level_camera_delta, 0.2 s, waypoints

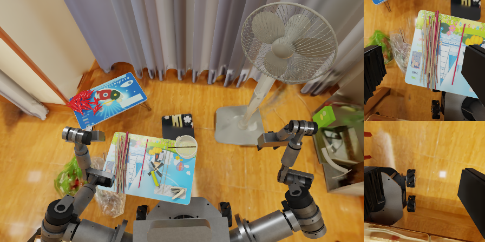R 411 1142 361, -3 100 3, 100 3 6, 72. L -449 1089 392, -3 96 27, 100 2 5, 72. Camera 1507, -2 91 41, 100 2 0

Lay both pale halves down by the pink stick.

L503501502500500500499
